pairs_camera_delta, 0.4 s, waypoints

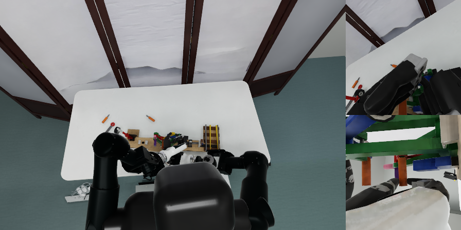R -53 174 1103, -73 -67 -12, -50 40 77, 12, tips -18 144 183, -14 176 188, -25 143 149, -46 148 144, -68 151 138. L 1 99 1045, -22 -58 79, 85 28 44, 26, tips 44 119 189, 45 184 194, 49 130 149, 69 135 140, 89 138 130. Camera 1143, 0 -47 -88

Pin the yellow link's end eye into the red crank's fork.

R: position x=+0 y=-5 z=+3 rotation rx=-0.2 ry=-0.1 rz=-0.1 grip=-12 thumb thumb_x=+0 thumb_y=+0 thumb_z=+0 index index_x=+0 index_y=+0 index_z=+0 middle middle_x=+0 middle_y=+0 middle_z=+0 | L: position x=+0 y=+0 z=+0 rotation rx=+0.1 ry=+0.0 rz=+0.0 grip=+6 thumb thumb_x=+0 thumb_y=+1 thumb_z=+0 index index_x=+0 index_y=-1 index_z=+0
